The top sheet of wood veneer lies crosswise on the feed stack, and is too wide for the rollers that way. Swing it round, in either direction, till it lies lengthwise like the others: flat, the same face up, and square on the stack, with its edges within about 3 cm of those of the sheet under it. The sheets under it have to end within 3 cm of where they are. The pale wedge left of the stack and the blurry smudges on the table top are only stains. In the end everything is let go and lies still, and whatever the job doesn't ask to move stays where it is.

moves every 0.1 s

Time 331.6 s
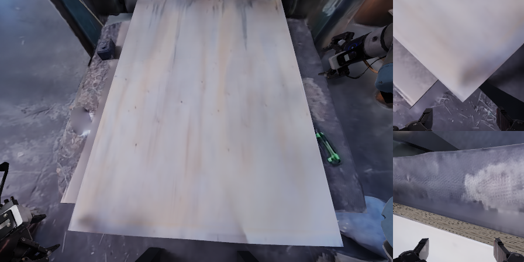C567 R626627381485586548497548413088 L402629229500600500568500426087

hold
hold
hold
hold
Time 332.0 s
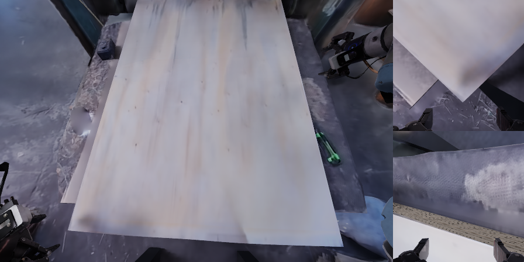C567 R626627381485586548497548413088 L402629229500600500568500426087

done
